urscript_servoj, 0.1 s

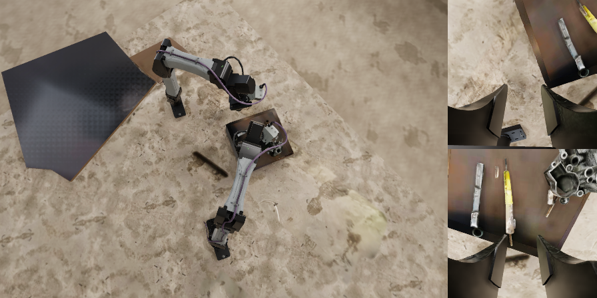R joints 54 120 117 -62 14 29, 303 -32 182, 45 20 -87, 37 -93 -2, 45. L joints -38 96 95 -61 -8 -14, 308 181 218, 46 -17 -87, -36 -93 -1, 51. Camera 106 -180 1070, 7 20 -98, 95 -32 0
servoj([0.9352, 2.0879, 2.0468, -1.0752, 0.2475, 0.5085]) # right
rq_move(123) # right
servoj([-0.6624, 1.6780, 1.6497, -1.0564, -0.1472, -0.2483]) # left
rq_move(105) # left

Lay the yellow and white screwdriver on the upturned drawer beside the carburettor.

servoj([0.9399, 1.9008, 1.8521, -1.0656, 0.2713, 0.5139]) # right
rq_move(102) # left
